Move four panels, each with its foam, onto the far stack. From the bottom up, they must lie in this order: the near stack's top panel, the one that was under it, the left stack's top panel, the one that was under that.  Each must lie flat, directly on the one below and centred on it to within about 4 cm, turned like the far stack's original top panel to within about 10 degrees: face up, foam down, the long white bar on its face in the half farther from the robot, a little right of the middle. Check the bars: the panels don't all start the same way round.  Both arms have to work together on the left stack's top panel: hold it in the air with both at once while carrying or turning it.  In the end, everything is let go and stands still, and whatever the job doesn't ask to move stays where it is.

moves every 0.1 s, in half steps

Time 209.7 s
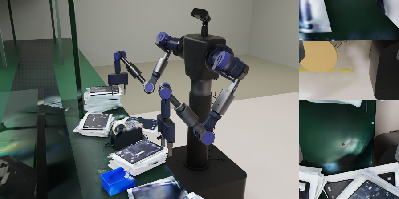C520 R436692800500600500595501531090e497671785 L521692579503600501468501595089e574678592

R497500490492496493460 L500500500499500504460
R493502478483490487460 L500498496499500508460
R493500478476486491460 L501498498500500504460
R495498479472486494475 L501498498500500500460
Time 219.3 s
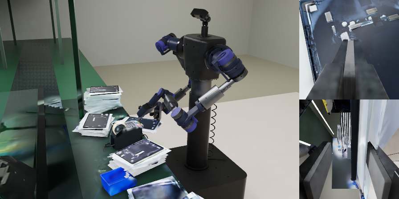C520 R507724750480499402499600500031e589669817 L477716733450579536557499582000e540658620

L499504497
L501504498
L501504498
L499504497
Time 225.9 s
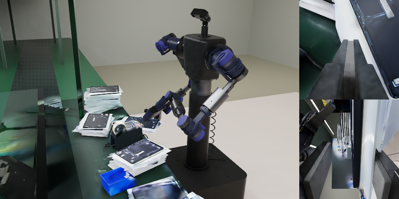C520 R507724750480499402499600500031e589669817 L488714711449578536557499582000e546661598

hold
hold
hold
R502500501500492500500 L500498500502500501540
R501500503500482500500 L500494500502500501540
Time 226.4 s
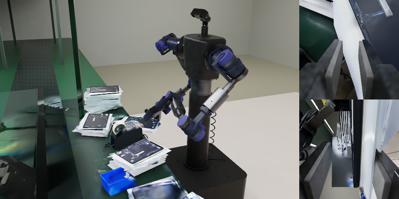C520 R507724750484500401499600500031e587670819 L489714711449578536557499582026e547661598

R500502504500480500500e468524558 L498494499503500499531
R501502503500482500500e468520563 L499494502503500499508
R499504502500490500469 L500494500503500499500
R499510504500496500469 L500492500
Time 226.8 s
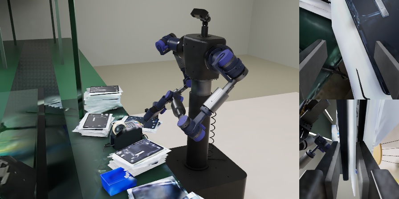C520 R508724751495500400499600500013e582673828 L489713712450578537557497582045e547661597

R500506500500500500487 L500492500504500501500e511510498
R500500500500500500492e502498524 L500494500e516512497
R500500500500500500492e499498532 L500494500504498500500
R502500501500500500492 L501494503
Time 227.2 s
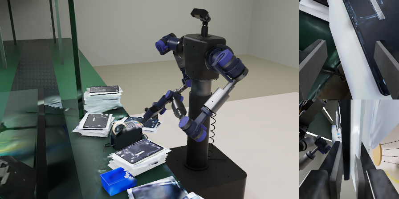C520 R507725750494500400499600500009e581674831 L489711712450577539557496582045e548662597

R500490500 L500494500503500499500
R498482499 L500494500
R496478499 L500494500504500500500
R496478499499502502492e511490528 L500492500
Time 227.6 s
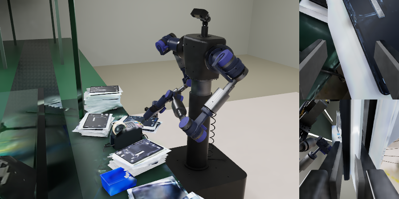C520 R507723750494500400500600500009e583673831 L489710712450577540557494582045e549662596

R495480496499504502492e512490530 L498492499
R493482495500506500492 L499494502503500499500e513510500
R487484495500508500492 L499494502e515512499
R486484493500508500492 L500492500504500500500
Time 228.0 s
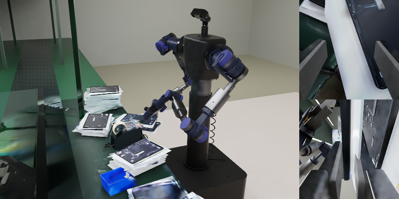C520 R505719749490500401500600500009e585671834 L489709711451576541556492582045e550663595

R486484491500508500492e512490515 L500492500
R486484491499508502492e511490521 L500494500504500500500
R488484493499508502492 L500494500
R486484493500508500492 L500494500
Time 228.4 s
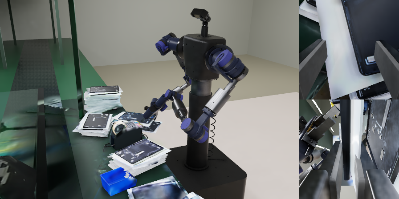C520 R501715747483500401500600500009e588669835 L489707712451576544557489582045e551664594

R486486493500510500492 L500494500503500499500
R484488492499510502492e509492516 L500494500504500500500e513510499
R484488490500508500492e506494524 L500494500e515510501
R486488493500508500492 L502494501503498499500
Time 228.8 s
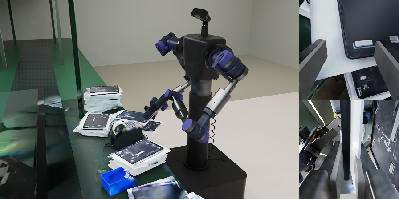C520 R497713746476500403500600500009e590668835 L489706711451575545556488582045e553665594

R486486491499510502492 L500492500505500498500
R484486490499510502492e508492512 L500492500
R484486492500510500492e504494523 L499492502504498500500
R486488493500508500492 L499494502
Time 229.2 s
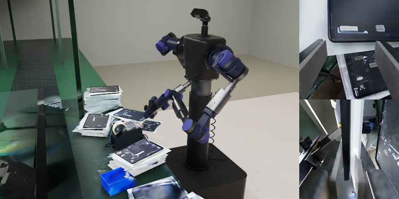C520 R494710744469500405500600500009e592666835 L489705712452574547556485582045e553665594

R486488491500508500492 L500494500
R484486490500508500492 L500492500503500499500e514510503
R484486490500508500492e502496518 L500492500504500500500e516512502
R484488490500508500492e501496526 L500494500
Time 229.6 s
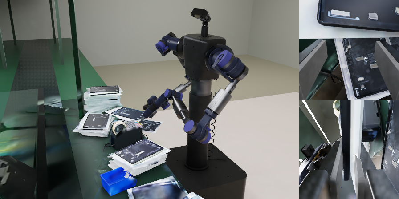C520 R490707742463500407500600500009e594665835 L488704711452574547555483582045e555666593

R486488491500508500492 L500494500504498500500
R486488491500508500492 L499494502
R486488491500508500492 L500494500503500499500
R486488491499508502492e499498519 L500492500504500500500
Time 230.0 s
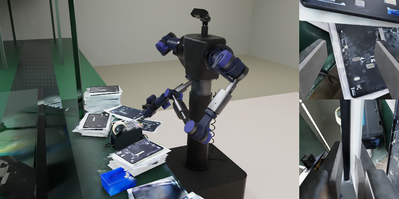C520 R486704740457500410500600501009e595664834 L489702712452573549555481581045e556667593

R486486491499508502492e496500528 L500492500e512510502
R486488491500506500492 L500494500503498499500e513510505
R468476482500514500492 L501472503515496493500
R452464474498522499492 L499448502527492491500
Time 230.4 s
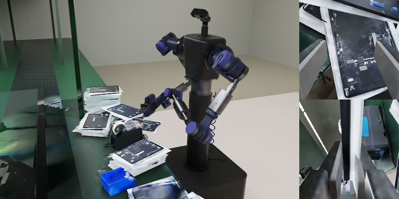C520 R480701738449501414500600501009e595664833 L489697712453570554552472581045e558668592

R449458471498522499492e503502480 L501442503531490490500
R447460470500520500492e495506492 L500448500530488488500
R449460471500518500492 L500450500528488487500
R449460471500520500492 L498450499528488489500
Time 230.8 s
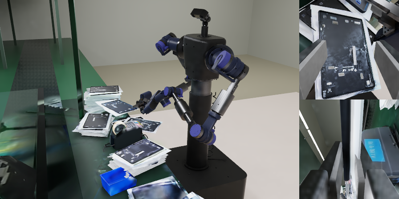C520 R469693733437500422500600501009e595665827 L489687712454562564543453577045e563670589

R448460468500518500492 L500454500528486487500e541526509
R448458468498518499492e479518482 L502456501528486487500e546528515
R449458471498518499492e473522486 L502456501528486487500
R450460467498516499492 L500458500528486489500
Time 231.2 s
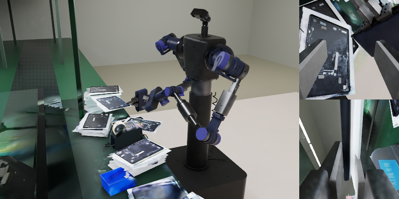C520 R456683726425500434500600500009e592667818 L489677712452551571528432568045e571674591

R473478481500508500492 L500476500515492493500
R496494492e494506504 L502494501
R503502497
R505502498
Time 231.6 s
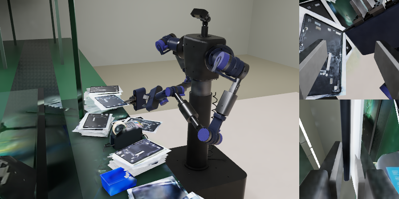C520 R453681724424500435500600500009e591668815 L489675712452549573525428565045e574676592

R505502498
R503502497
hold
hold
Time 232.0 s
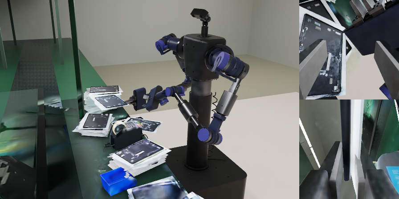C520 R454681723424500435500600500009e591668815 L489675712452549573525428565045e574676591

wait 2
L496502494e504502500
L485508477502496494500e505502498
L471514457503494486500e505500493
L465516440504494482500e505500493
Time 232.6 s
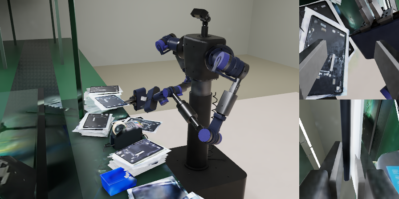C520 R454681723424500435500600500009e591668815 L485676706453551572518425564045e574676591

L461514426508494477500e509502493
L464510418512494474500e509502493
L470498414518494475500e510502491
L476486414524496477500e512504492
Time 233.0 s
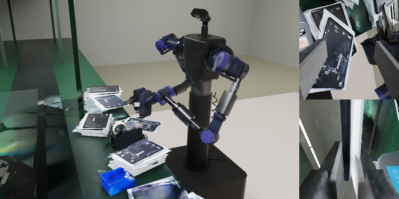C520 R454681723424500435500600500009e591668815 L477677688460550576502417556045e577676589

L482472417527498478500e511504493
L490462424530500483500e510504495
L491452426532500488500e510504495
L496448437531502492500e510504497
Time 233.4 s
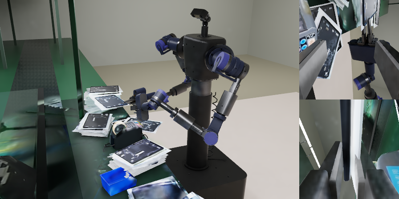C520 R454681723424500435500600500009e591668815 L475668672465537586491407536045e579677588

L499452446527502497500e507504498
L502460460522502499500e507502498
L501474475513500500500e504502500
L502490490e500500500
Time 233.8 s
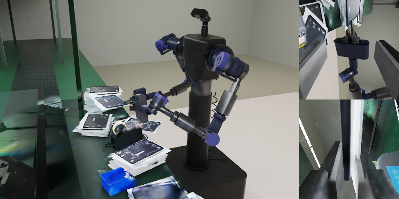C520 R454681723424500435500600500009e591668815 L475661664466525591490403524045e581678588

hold
hold
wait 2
R496504492501500498492e494504500
R490518471501500492492e476518502
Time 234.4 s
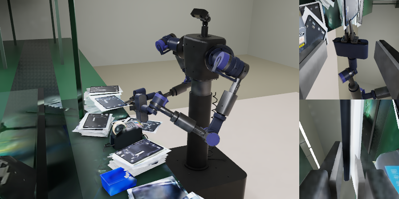C520 R453683722424502435502600500009e589670815 L475661664466525591491403524045e581678588

R479530447503500486492e450534503
R468532437504502482492e428546505
R455528443507508486492e411550504
R444516456508514495492e401548502
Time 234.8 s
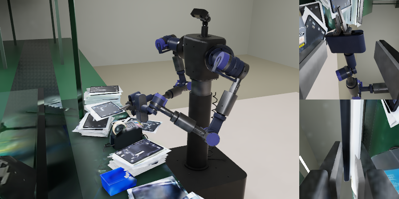C520 R445690710422513439515599503009e574678816 L475661664466525591491403524045e581678588

R438502473503518497492e400542499
R436484487504520506492e409534498
R448478498499518508492e426524498
R467482503500512506492e455512500
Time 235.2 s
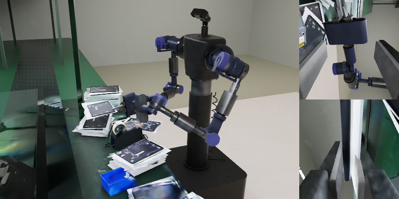C520 R434687708414512450512599502009e557685816 L475661664466525591491403524045e581678588

R487492501e483504500
R498496499
hold
hold
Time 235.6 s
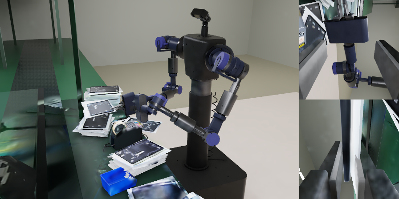C520 R433687708413511451512599502009e555685816 L475661664466525591491403524045e581678588

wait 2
R497510497e492502499
R486534491501508496492e474504488
R475558487504518495492e455508473
R467562486504524500492e441506463
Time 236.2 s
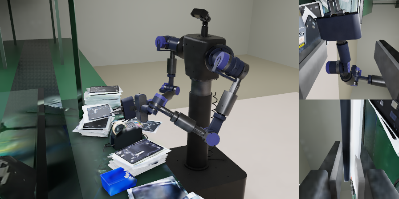C520 R430694706411514457515599502009e550686813 L475661664466525591491403524045e581678588

R463552491504526508492e434504459
R460528498503526516492e432502458
R463508503501522520492e435498461
R469490503499516519492e448496468
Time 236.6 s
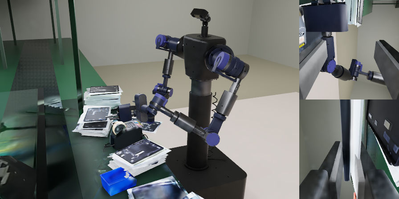C520 R421701706403505476505600500009e535687804 L475661664466525591491403524045e581678588

R482490502500510513492e467496479
R494494500500504506492e486498491
hold
hold
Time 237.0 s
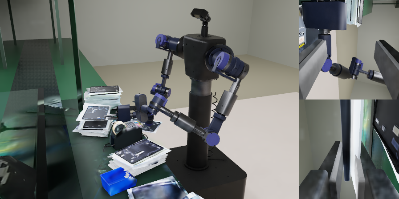C520 R420700706402500479500600500009e532686802 L475661664466525591491403524045e581678588

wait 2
R497508501500502494492
R497518503502502490492
R499522504502500488492
R499522502502500488492
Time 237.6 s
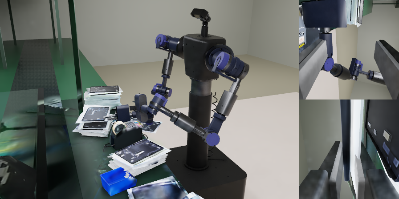C520 R419704707402507480507600502009e534686801 L475661664466525591491403524045e581678588

R499524504502502488492
R499522502502502488492
R501514503502502484528e509498493
R502506501504500478528e515496488
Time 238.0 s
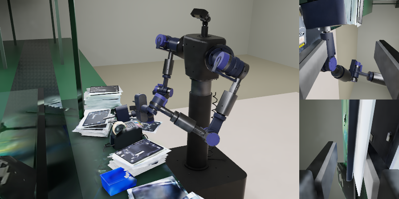C520 R418707707403518481518598505029e537685799 L475661664466525591491403524045e581678588

R501502498502500477514
R503502499500502477500
R502504501499500485500
Re495502502
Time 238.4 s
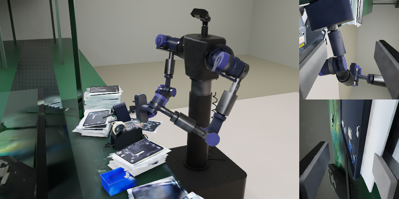C520 R419707707406530482530595506036e541684794 L475661664466525591491403524045e581678588

R512502496e490504509
R524502494
R526500493
R525500494
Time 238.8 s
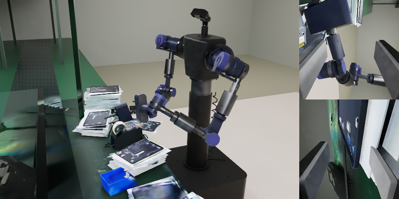C520 R422707706407531481530595507036e541684796 L475661664466525591491403524045e581678588

R526500493e491504512
R526500493e484506513
R535474492498500510500
R545450489496500518500
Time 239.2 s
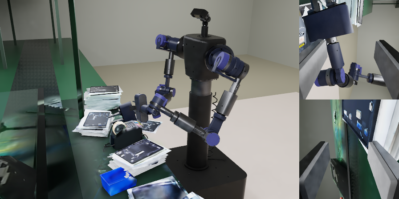C520 R430703704405526481525597505036e541685800 L475661664466525591491403524045e581678588

R545446493495488513500
R545450500493476506500
R535466509494470498500e500514585
R526484512497466490500e492512591
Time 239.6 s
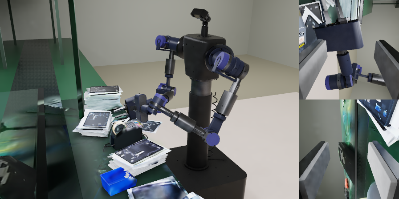C520 R439693704410522463521597507036e543687813 L475661664466525591491403524045e581678588

R522488515496466492500
R524486515498466495500
R523486517497464501500
R524484515494464504500
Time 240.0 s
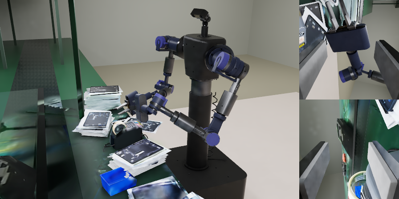C520 R444689707423522440520597511036e539688833 L475661664466525591491403524045e581678588

R525484518493466508500
R525482518491468512500
R523484517491468514500
R523484517489470513500
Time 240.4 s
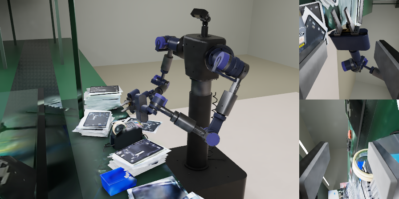C520 R450685709439511421509599507036e534685851 L475661664466525591491403524045e581678588

R523484517488472515500
R523484517486472516500
R515496512491484507500
R502502505
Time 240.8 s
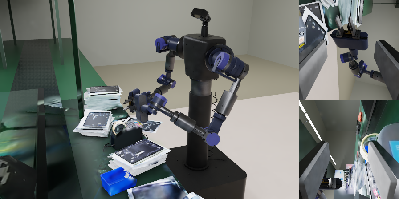C520 R454683712452500412500600500036e545683852 L475661664466525591491403524045e581678588

hold
hold
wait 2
R511512506e516498502
R540538523503496497500e552488511
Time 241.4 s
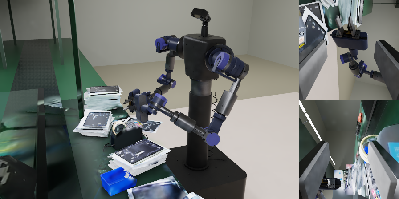C520 R456684714452501412499600501036e548682853 L475661664466525591491403524045e581678588

R578566548505490493500e591472525
R606582576505488493500e622454534
R623582599503490492500e638434536
R632574617502494494500e643416536
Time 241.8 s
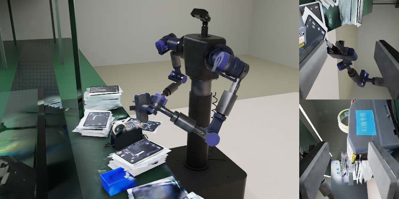C520 R476698727460504409502600504036e569674858 L475661664466525591491403524045e581678588

R628554622e632408530
R611534616503500499500e611408522
R587520598e584420514
R553508560e548450507
